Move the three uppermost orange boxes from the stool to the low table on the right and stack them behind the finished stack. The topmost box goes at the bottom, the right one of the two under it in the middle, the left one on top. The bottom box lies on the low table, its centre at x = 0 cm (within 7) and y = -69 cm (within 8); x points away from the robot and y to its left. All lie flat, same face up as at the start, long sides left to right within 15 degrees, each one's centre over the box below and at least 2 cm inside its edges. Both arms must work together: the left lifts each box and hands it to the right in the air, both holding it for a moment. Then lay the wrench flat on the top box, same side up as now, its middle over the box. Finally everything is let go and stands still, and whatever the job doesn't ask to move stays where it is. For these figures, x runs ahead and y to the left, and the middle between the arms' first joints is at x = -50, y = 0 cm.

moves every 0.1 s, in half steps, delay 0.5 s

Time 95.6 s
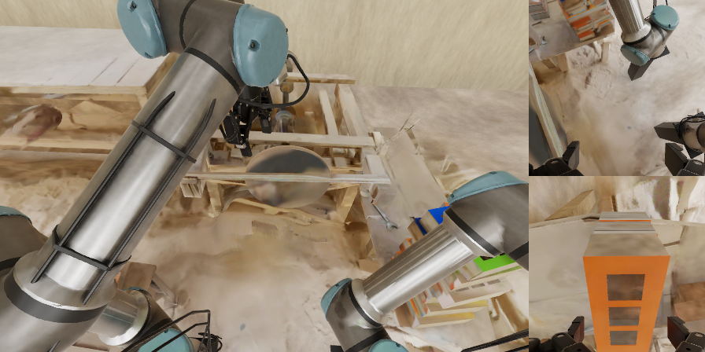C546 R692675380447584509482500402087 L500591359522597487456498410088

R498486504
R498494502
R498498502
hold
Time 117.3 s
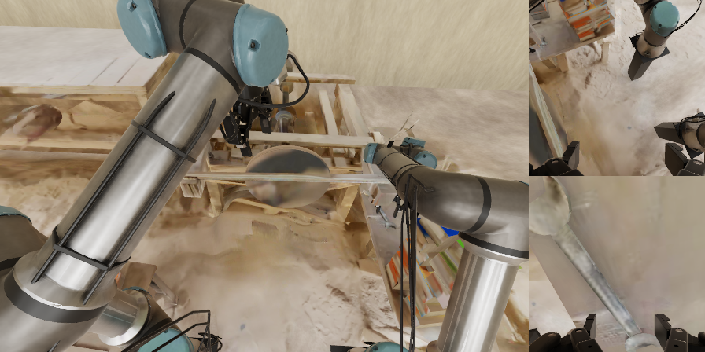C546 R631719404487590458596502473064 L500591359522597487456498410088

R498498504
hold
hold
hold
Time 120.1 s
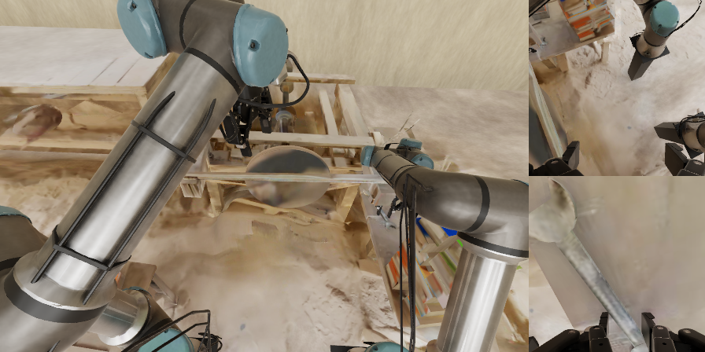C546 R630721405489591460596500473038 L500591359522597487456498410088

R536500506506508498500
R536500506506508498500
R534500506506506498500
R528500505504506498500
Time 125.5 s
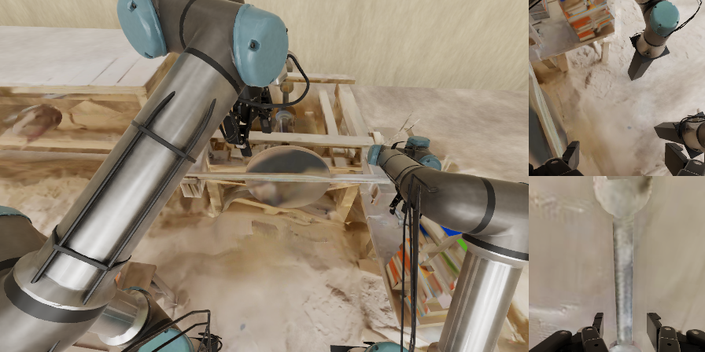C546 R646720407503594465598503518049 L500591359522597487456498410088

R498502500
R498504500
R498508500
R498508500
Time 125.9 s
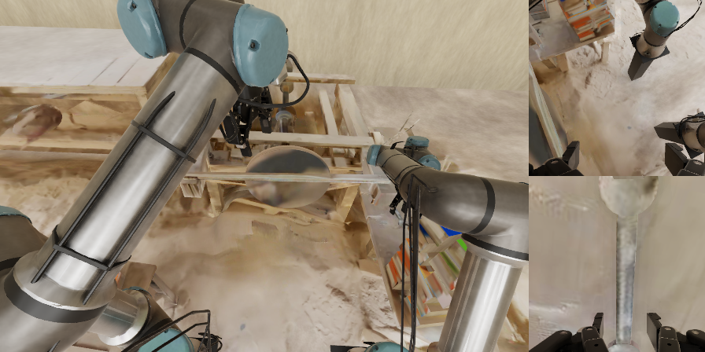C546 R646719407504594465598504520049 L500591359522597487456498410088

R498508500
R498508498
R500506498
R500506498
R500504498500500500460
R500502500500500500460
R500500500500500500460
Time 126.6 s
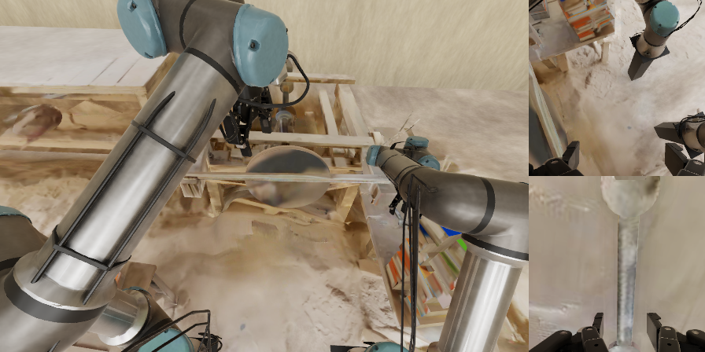C546 R646720408504594466598503520049 L500591359522597487456498410088

hold
R500498500500500500462
R500498500500500500476
R500498500500498500476
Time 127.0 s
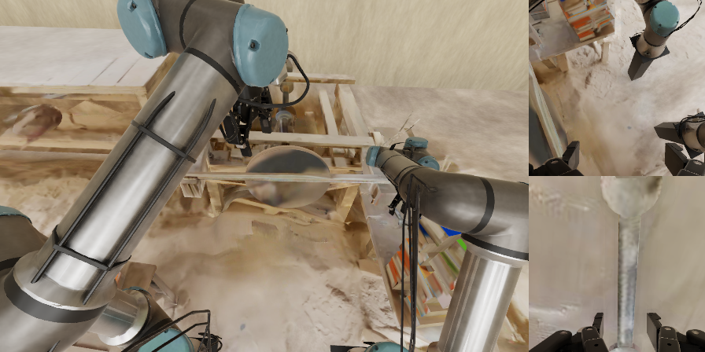C546 R646721407504594466598503520049 L500591359522597487456498410088

R500498500500498500476
hold
hold
hold
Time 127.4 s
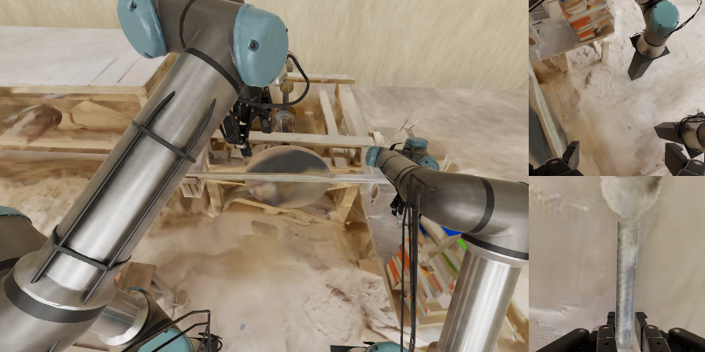C546 R646721407504594466598503520024 L500591359522597487456498410088

hold
R506488500
R512480497
R518470495
R522464493502502500490
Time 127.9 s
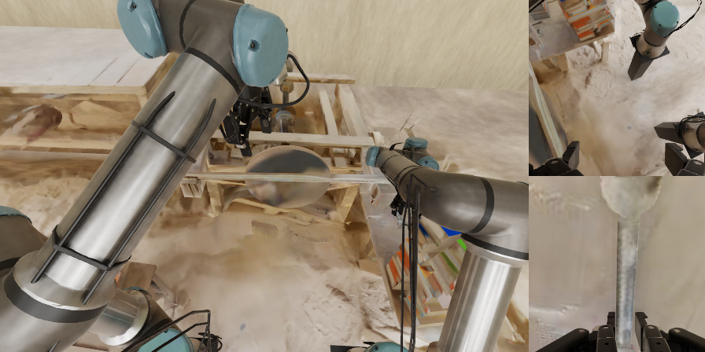C546 R646721407504594465598503521024 L500591359522597487456498410088

R522460493502506500490
R518458493502508500490
R514456495500510500490
R510454496500514500490
R504454498500516500490
R502452498500518500490
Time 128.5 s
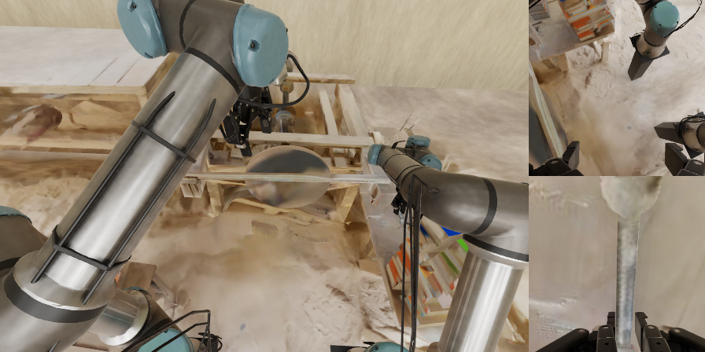C546 R647717407504594466598503521024 L500591359522597487456498410088

R500452498500520500490
R498452498500522500490
R498452498500522500490
R498452498500522498490
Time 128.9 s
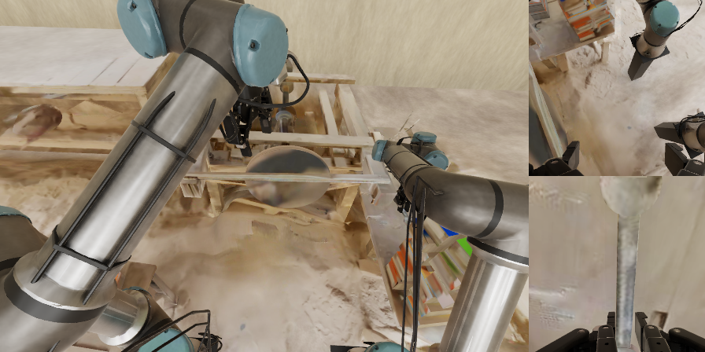C546 R649712406503594466599503517024 L500591359522597487456498410088

R498452498500522498490
R498452498500522498490
R498452498500522500490
R498452498502520500490
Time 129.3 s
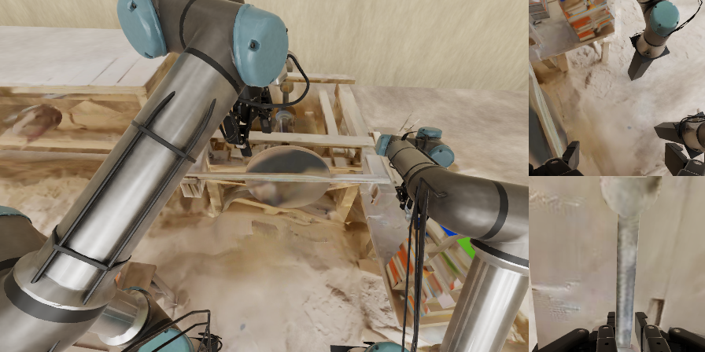C546 R648706406500594465600503509024 L500591359522597487456498410088

R498452498502520500490
R498452498502520500490
R498452498500522498490
R498452498500522498490
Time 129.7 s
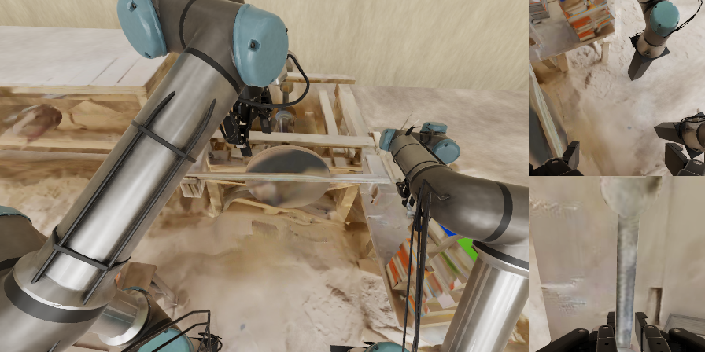C546 R648701405498594465600502500024 L500591359522597487456498410088

R498452498500522498490
R498452498500522500490
R498452498500522500490
R498452498500522500490
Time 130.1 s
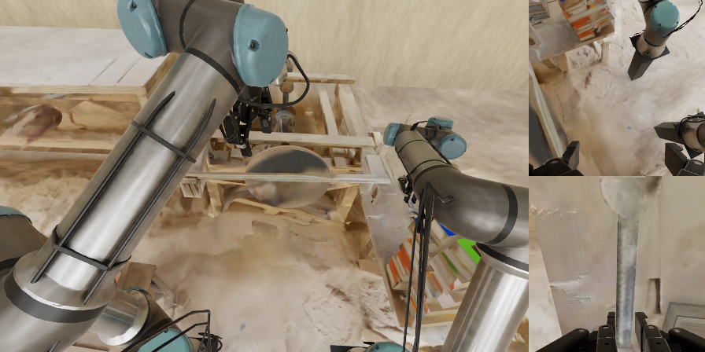C546 R648695405495594466600502492024 L500591359522597487456498410088

R498452500500522500490
R498452500500520498490
R498452500500520498490
R498452498500520498490
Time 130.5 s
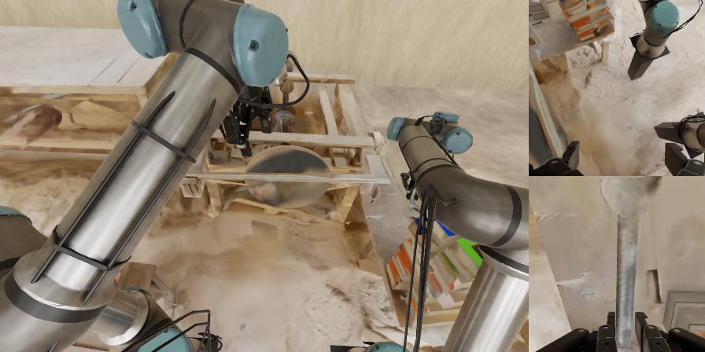C546 R647689405493594466599501483024 L500591359522597487456498410088

R498454498500522498490
R498454498500522500490
R498464498500516500490
R500476500502512500490
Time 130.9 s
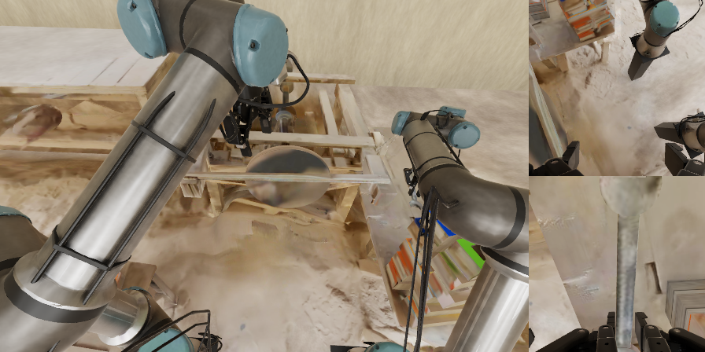C546 R647684405491594467597501475024 L500591359522597487456498410088

R500486500502508500490
R500492500
R502496500
hold
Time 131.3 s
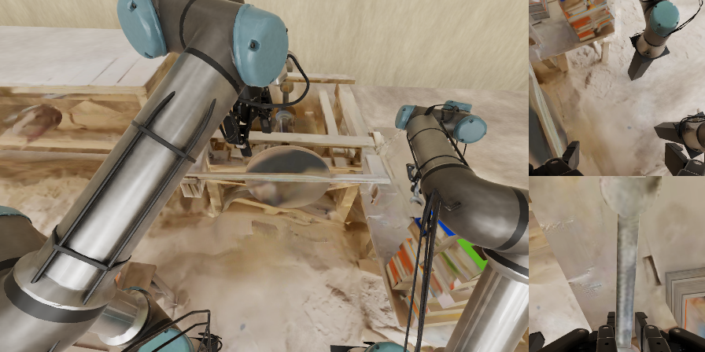C546 R646679405488594467594500467024 L500591359522597487456498410088

hold
hold
hold
hold
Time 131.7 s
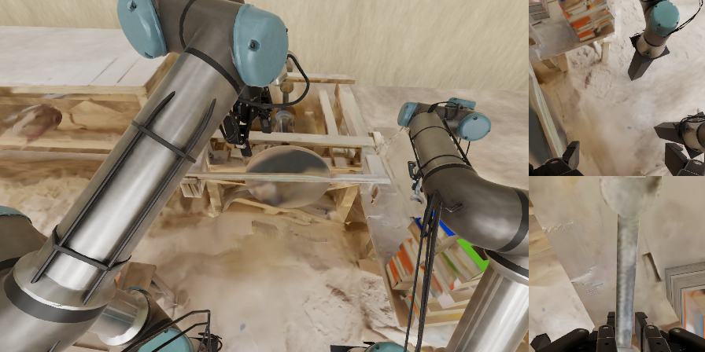C546 R646677405488594468593500464024 L500591359522597487456498410088

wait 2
R552486465
R666456380
R662458380
R740432298
R686446335
R680444325
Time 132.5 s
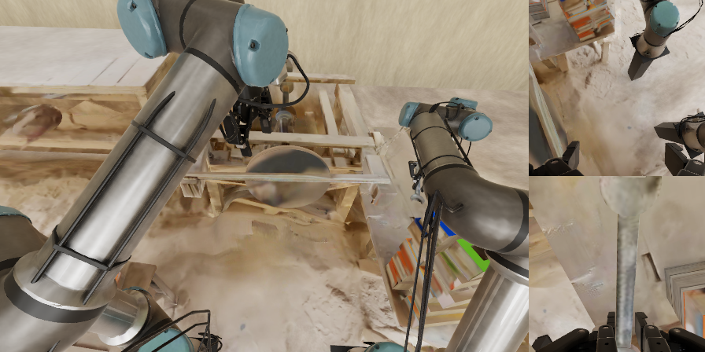C546 R647677404487594469593500463024 L500591359522597487456498410088

R624460372
R580472414
R544484450
R521490475
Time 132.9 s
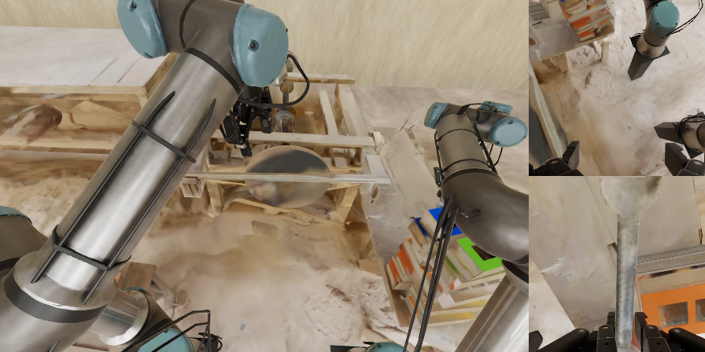C546 R670671387487594469593500463024 L500591359522597487456498410088

R509494490
R506496496
hold
hold
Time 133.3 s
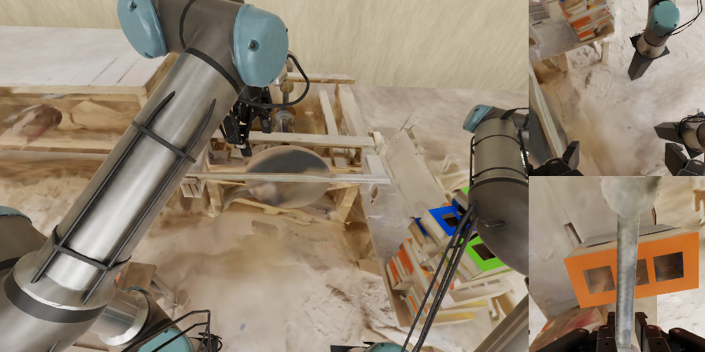C546 R684667372487594469593501463024 L500591359522597487456498410088

hold
hold
hold
hold
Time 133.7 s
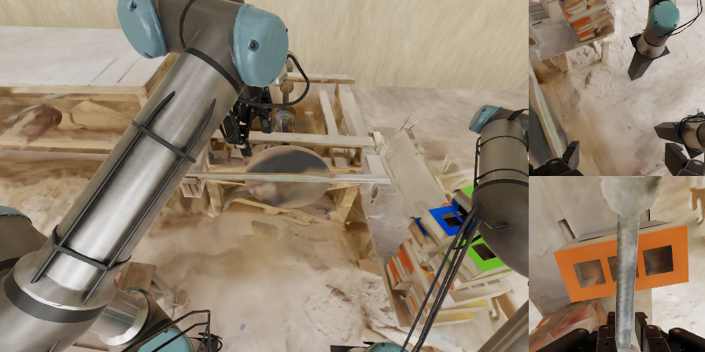C546 R685666371487594469593500464024 L500591359522597487456498410088

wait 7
R500510500
R498520500
R498530500
R498536500
R498540500
R500542500
R500542500
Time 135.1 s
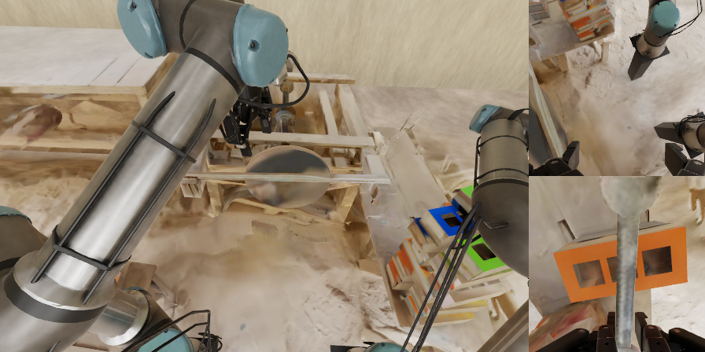C546 R685666371487594469593500464024 L500591359522597487456498410088

R500542500
R498538500
R498534500
R498528500
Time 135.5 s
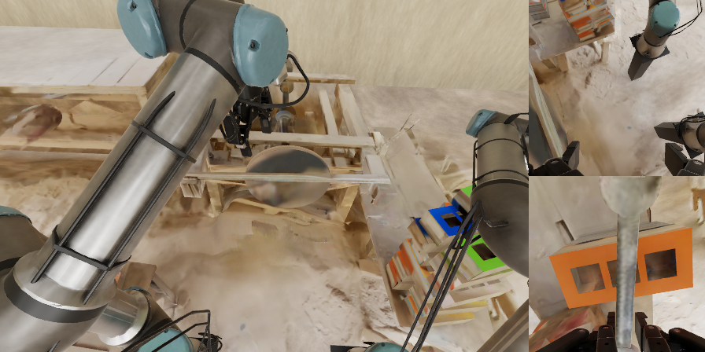C546 R685671371487594469593500464024 L500591359522597487456498410088

R500524500
R500520498
R500518498
R500514498498500500520
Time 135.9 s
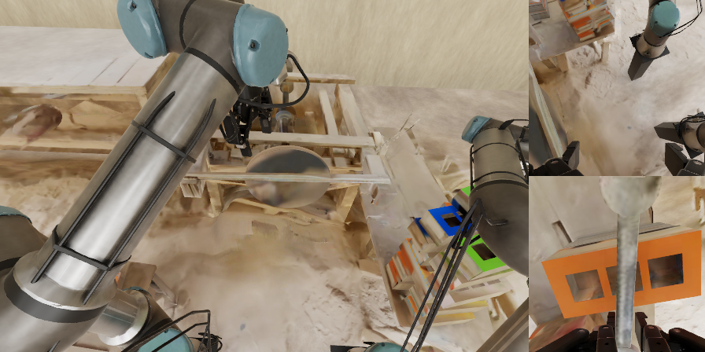C546 R685675371487594469593500464024 L500591359522597487456498410088

R500508498498500500520
R500506500498500500520
R500502500500500500520
R500500500500500500518
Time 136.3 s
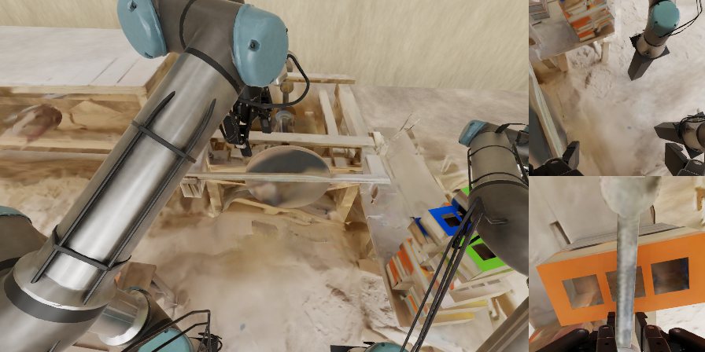C546 R685678371487594469593500464024 L500591359522597487456498410088

R502500500
hold
hold
hold
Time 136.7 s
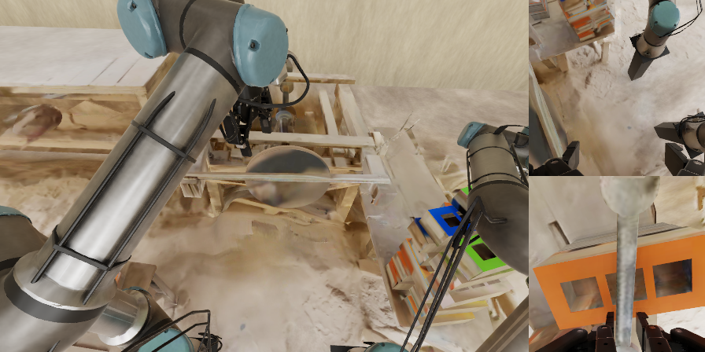C546 R685679371487594468593500464043 L500591359522597487456498410088

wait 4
R500490498
R500478498
R498468498
R498460498
R498454500
R498452500
R498450500
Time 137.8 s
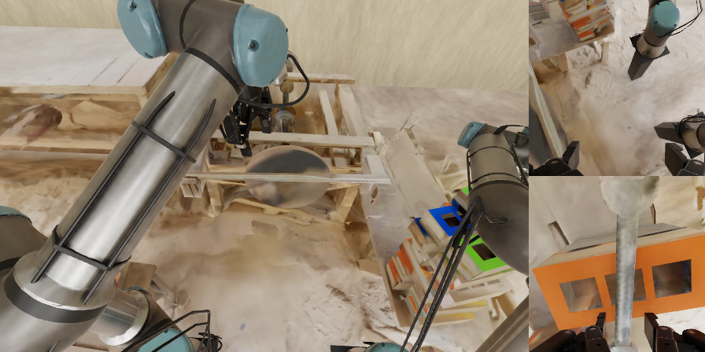C546 R685679371487594468593500464044 L500591359522597487456498410088

R498450500
R498450500
R498452500
R498462500
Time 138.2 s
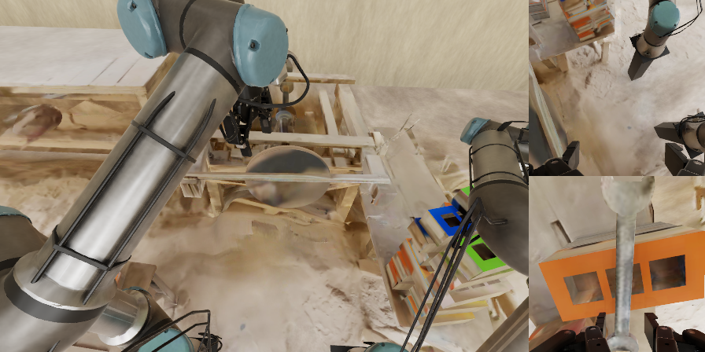C546 R685675371487594468593500464044 L500591359522597487456498410088

R498474500
R498484500
R498490500
R498494500
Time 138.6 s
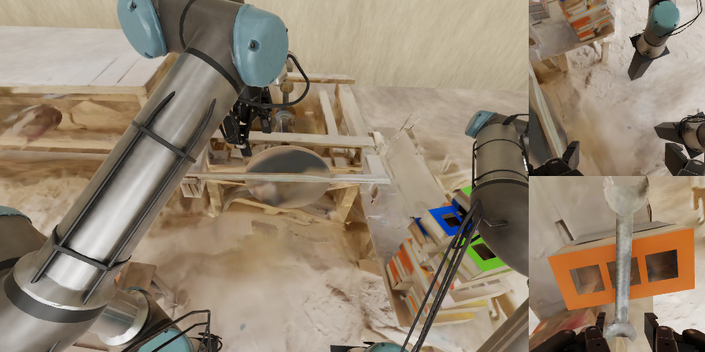C546 R685669371487594468593500464044 L500591359522597487456498410088

R498496500
hold
hold
hold
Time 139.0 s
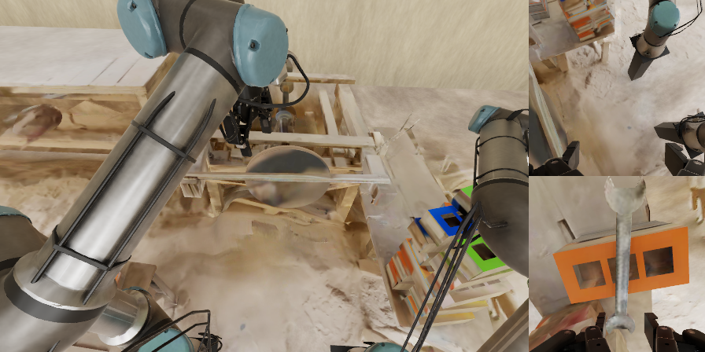C546 R685666371487594468593500464044 L500591359522597487456498410088

hold
hold
hold
hold
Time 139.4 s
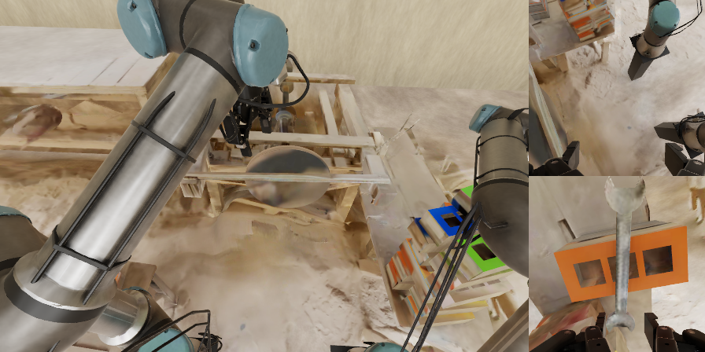C546 R685666371487594468593500463044 L500591359522597487456498410088

hold
hold
hold
hold
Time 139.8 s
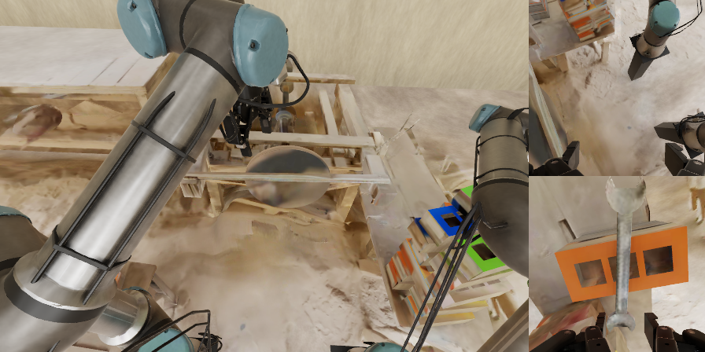C546 R685665371487594468593500464044 L500591359522597487456498410088

hold
hold
hold
hold
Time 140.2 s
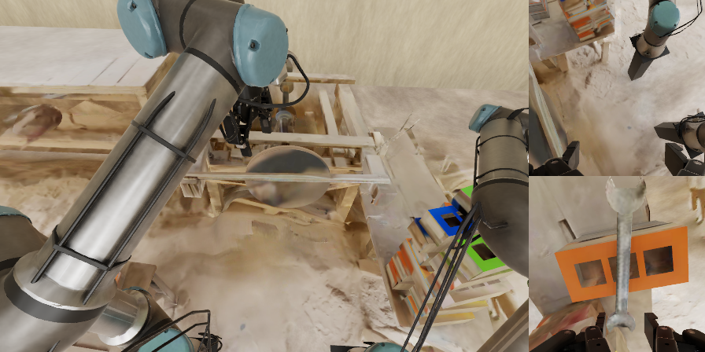C546 R685666371487594468593500464044 L500591359522597487456498410088

hold
hold
hold
hold
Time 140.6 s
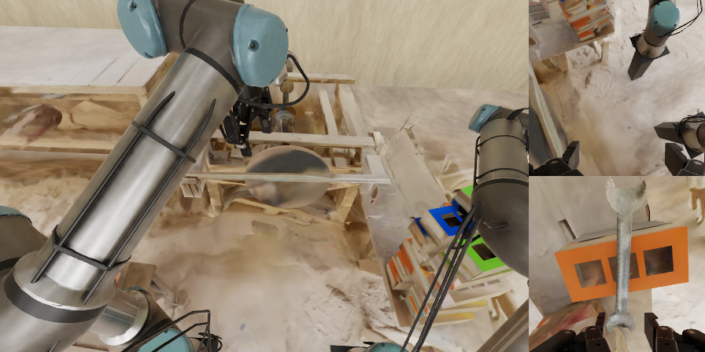C546 R685666371487594468593500464044 L500591359522597487456498410088

done
